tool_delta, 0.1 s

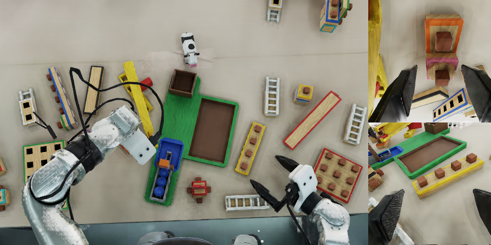R 184 890 170, -69 31 66, 72 19 66, 82. L -151 898 259, -19 97 16, -69 -2 -72, 51. Camera 928, 0 95 31, 100 0 0

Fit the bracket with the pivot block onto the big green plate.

R500500500 L495503474500500499501
